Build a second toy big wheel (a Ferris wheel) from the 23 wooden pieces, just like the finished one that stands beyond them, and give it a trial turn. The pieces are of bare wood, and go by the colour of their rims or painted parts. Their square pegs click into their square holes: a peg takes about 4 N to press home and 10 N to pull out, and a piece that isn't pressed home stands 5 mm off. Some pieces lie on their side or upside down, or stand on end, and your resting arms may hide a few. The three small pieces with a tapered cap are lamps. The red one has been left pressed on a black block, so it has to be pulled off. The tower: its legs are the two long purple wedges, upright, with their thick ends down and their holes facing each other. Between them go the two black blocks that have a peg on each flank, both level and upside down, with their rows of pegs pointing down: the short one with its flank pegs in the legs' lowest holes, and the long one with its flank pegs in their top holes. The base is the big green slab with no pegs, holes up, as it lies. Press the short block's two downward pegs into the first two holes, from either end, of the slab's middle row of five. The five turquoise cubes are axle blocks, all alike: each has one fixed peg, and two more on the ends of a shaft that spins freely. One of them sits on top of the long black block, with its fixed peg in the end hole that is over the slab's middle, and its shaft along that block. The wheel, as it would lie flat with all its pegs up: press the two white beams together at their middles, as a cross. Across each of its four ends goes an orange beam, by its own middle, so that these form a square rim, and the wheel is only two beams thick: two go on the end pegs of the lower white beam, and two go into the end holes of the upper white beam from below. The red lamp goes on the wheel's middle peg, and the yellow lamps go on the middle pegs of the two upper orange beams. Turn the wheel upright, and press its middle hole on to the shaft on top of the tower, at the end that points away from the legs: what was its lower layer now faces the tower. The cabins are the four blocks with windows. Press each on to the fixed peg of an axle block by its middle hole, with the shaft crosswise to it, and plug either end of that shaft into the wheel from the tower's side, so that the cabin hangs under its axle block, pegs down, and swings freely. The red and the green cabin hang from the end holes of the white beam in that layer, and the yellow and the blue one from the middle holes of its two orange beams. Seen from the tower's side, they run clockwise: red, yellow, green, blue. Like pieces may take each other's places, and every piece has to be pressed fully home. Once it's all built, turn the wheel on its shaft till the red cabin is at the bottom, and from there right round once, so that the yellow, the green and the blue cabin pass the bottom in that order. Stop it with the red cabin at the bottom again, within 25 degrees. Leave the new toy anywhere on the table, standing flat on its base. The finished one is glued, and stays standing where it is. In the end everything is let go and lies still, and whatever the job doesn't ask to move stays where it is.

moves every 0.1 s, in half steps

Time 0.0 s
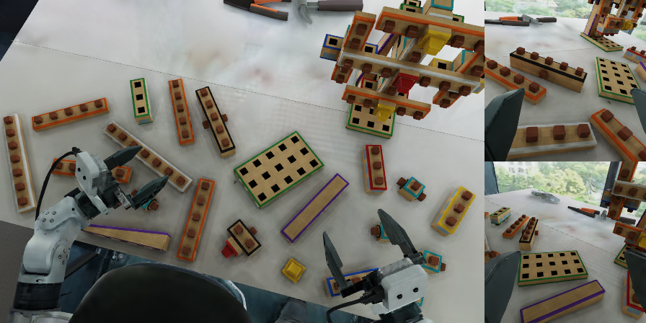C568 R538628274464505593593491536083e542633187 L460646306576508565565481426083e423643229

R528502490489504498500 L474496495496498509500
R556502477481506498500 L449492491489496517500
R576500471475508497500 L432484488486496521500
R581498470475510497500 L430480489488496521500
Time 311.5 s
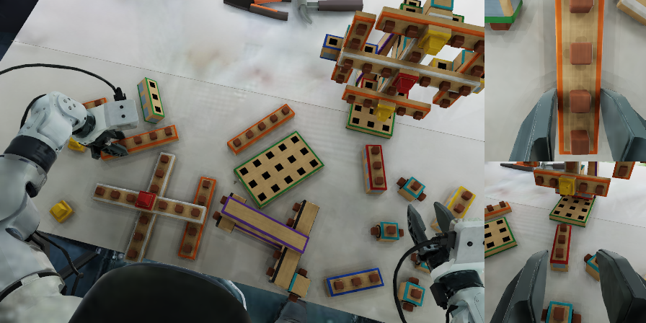C568 R570639283493531595600501507039e566589212 L440667323533594509528499404031e424610273

L498502502
hold
hold
hold
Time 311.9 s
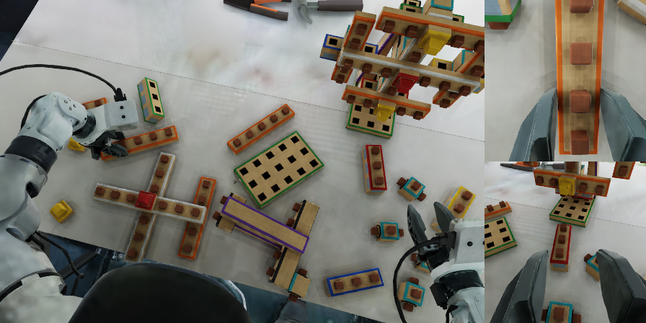C568 R570639283493531595600501507039e566589212 L440668322533594509528499404031e424610273

hold
hold
hold
hold
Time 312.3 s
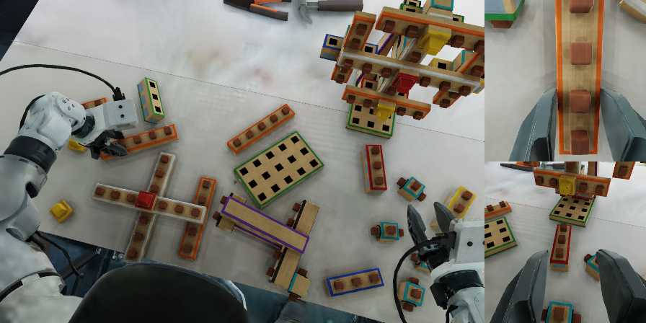C568 R570639283493531595600501507039e566589212 L440667323534594510529499404031e425611273

hold
L498506500498504502490
L496510501497508503490
L494512501497506503490
L492508500
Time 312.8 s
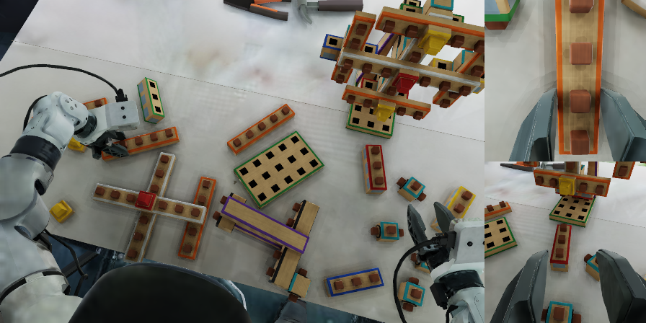C568 R570639283493531595600501507039e566589212 L440669323534594508527498404031e426612274

L494504501
hold
L496502499
hold
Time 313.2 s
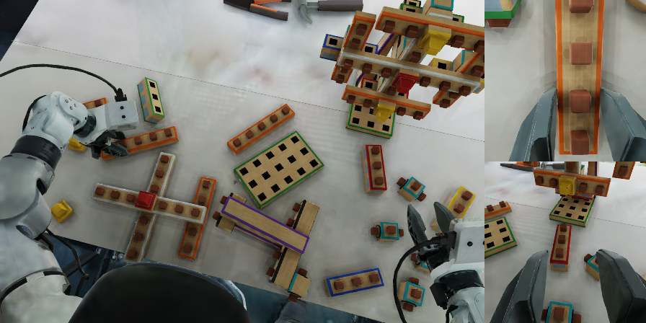C568 R570639283493531595600501507039e566589212 L439669323534594508527499404031e427612275

hold
hold
L498500498500500502525
L500500498500500500525
L500500498500500500520
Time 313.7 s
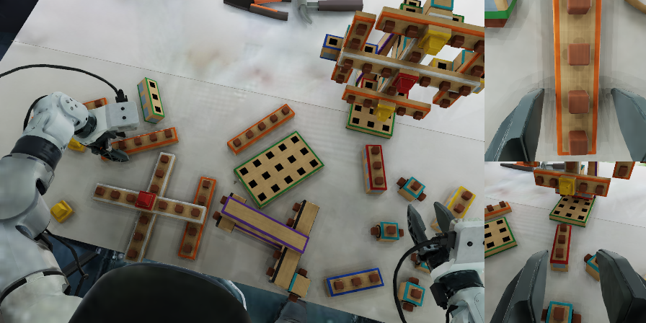C568 R570639283493531595600501507039e566589212 L439670323533594507526498403053e427612274

hold
hold
hold
hold
